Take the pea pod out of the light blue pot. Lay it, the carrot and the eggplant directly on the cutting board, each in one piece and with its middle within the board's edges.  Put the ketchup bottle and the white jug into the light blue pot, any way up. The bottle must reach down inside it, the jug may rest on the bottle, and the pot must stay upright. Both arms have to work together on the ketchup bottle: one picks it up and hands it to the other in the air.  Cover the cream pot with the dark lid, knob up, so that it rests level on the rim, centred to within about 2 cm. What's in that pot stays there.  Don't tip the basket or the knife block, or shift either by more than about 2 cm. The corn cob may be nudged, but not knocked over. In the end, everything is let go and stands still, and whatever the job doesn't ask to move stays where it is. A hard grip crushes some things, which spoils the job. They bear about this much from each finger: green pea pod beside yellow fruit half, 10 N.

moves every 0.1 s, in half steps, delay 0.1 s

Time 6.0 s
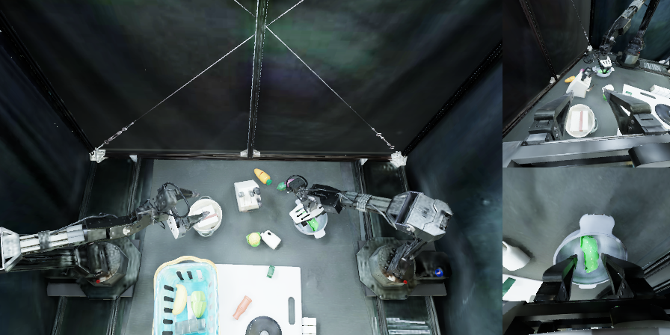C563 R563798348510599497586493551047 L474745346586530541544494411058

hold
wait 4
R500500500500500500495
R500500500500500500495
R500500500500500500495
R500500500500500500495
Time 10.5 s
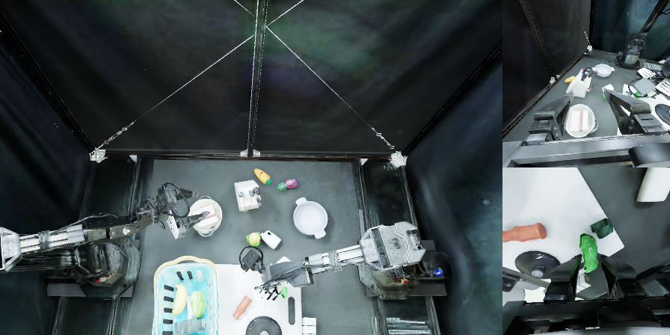C563 R531793290514599501565490575031 L474745346586530541544494411058

R487526491
R492512493
R497504495
R497498495
R498496496
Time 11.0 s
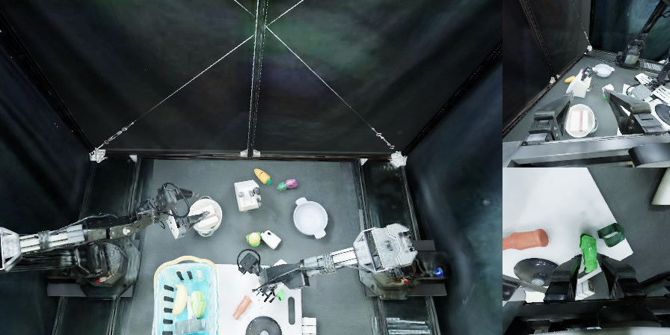C563 R529798289513599500566491575031 L474745346586530541544494411058

R497494495
R497494495
R497494495
R497494495
R496494497
R497494499
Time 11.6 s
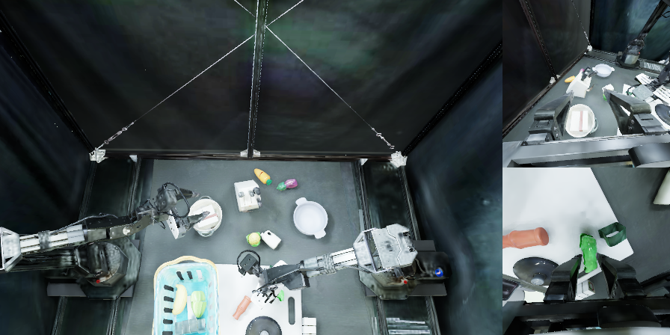C563 R529798288513599500565491576031 L474745346586530541544494411058

R496496502
R496496502
R496496500
R496496500
R497496499
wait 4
R500500500500500500518 L504504491494504501489
R498500501500500500518 L507506483488506504489
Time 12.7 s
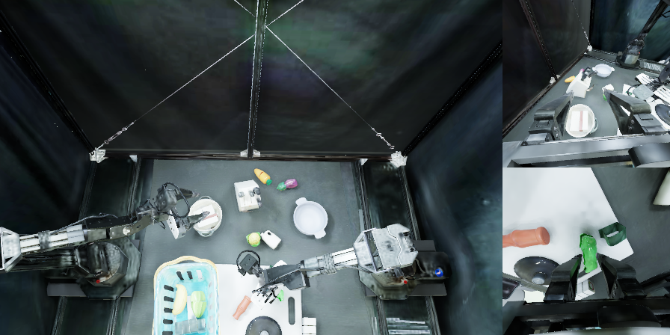C563 R529797288512599500565492576034 L474746346586530540544493410056

R500500500500500500511 L517510467479510508493
L525508456471514515500
R500494500 L531504451471514517500
R501494502 L525500460480508519500
R500488500 L527504452484510526500
